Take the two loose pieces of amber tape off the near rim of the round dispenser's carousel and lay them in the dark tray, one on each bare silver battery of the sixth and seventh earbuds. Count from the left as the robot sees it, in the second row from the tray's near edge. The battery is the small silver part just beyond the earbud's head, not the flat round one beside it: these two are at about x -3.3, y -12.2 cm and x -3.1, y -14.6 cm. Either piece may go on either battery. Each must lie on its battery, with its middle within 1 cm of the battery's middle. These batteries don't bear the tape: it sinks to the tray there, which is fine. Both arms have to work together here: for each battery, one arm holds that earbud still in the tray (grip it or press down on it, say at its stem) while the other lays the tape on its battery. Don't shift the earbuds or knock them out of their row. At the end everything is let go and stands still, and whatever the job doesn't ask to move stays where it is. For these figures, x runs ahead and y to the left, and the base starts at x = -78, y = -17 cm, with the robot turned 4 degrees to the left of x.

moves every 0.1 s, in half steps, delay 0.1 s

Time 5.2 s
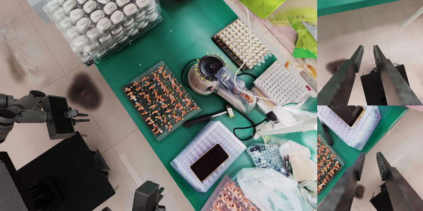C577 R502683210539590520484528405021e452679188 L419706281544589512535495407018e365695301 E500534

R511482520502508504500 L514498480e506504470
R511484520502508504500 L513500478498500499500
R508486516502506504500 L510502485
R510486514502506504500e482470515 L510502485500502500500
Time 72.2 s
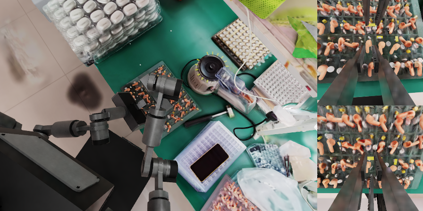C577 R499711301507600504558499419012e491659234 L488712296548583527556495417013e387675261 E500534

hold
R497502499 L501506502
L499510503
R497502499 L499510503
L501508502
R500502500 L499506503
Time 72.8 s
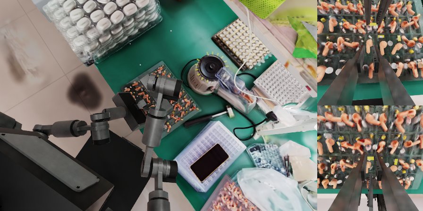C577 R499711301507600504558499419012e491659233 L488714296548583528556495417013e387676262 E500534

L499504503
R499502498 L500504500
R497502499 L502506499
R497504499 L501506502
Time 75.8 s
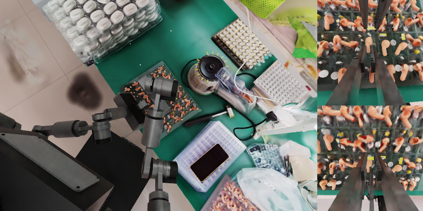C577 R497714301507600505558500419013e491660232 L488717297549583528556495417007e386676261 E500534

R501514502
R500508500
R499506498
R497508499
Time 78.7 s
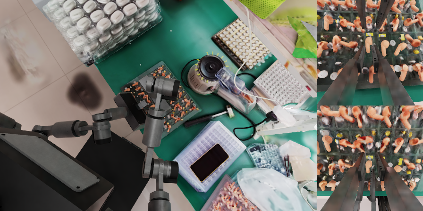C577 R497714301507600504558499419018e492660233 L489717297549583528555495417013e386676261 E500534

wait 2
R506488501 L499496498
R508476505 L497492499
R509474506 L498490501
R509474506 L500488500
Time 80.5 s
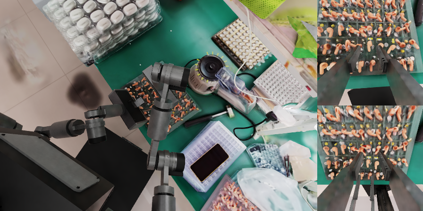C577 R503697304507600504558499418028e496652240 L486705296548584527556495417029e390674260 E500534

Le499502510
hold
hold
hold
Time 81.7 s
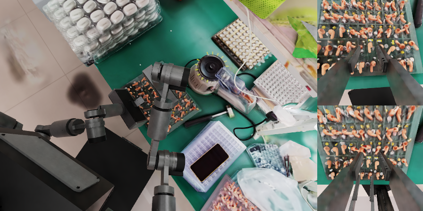C577 R503697304507600504558499418028e496652240 L486704297548583527556495417029e390674261 E500534

hold
hold
hold
hold
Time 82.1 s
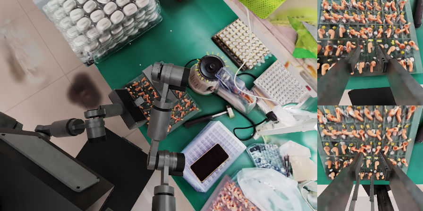C577 R503697304507600504558499418028e496652240 L486704297548583527556495417029e390674261 E500534

done
